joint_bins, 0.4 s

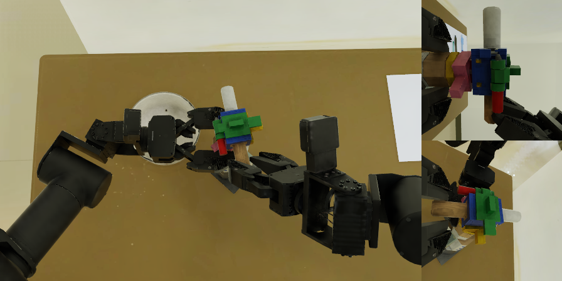R joints -18 -71 37 -145 -114 21 -49, 354 -98 272, 53 45 -72, 22 -89 -40, 29. L joints -39 20 -65 -54 44 -28 -63, 417 -87 198, -9 -100 -2, -100 9 -1, 47. Camera 154 -16 1156, 27 -3 -96, -10 -100 0

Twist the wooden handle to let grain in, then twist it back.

115 122 123 132 158 175 155 86 128 128 128 128 128 128 128 9
